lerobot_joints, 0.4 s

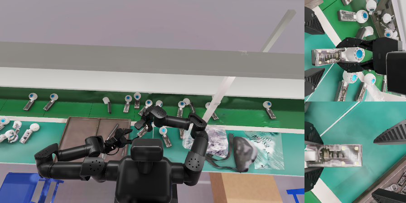R joints -73 -27 84 -108 13 34 91, 397 8 86, -4 3 -100, 67 74 0, 43. L joints -88 91 -123 -151 65 13 20, 325 96 134, 59 -59 -55, -71 -70 -1, 67. Camera -179 -20 1342, 55 -1 -83, 2 -100 2
{"right_j1.pos": -72.8, "right_j2.pos": -27.3, "right_j3.pos": 84.1, "right_j4.pos": -108.0, "right_j5.pos": 13.0, "right_j6.pos": 34.1, "right_j7.pos": 90.9, "right_grip.pos": 40, "left_j1.pos": -88.3, "left_j2.pos": 91.4, "left_j3.pos": -122.9, "left_j4.pos": -150.9, "left_j5.pos": 65.2, "left_j6.pos": 13.3, "left_j7.pos": 20.1, "left_grip.pos": 62}

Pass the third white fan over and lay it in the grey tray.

{"right_j1.pos": -74.0, "right_j2.pos": -24.6, "right_j3.pos": 85.8, "right_j4.pos": -107.1, "right_j5.pos": 11.7, "right_j6.pos": 38.8, "right_j7.pos": 89.5, "right_grip.pos": 25, "left_j1.pos": -87.9, "left_j2.pos": 90.0, "left_j3.pos": -123.4, "left_j4.pos": -150.0, "left_j5.pos": 65.6, "left_j6.pos": 12.7, "left_j7.pos": 20.7, "left_grip.pos": 64}
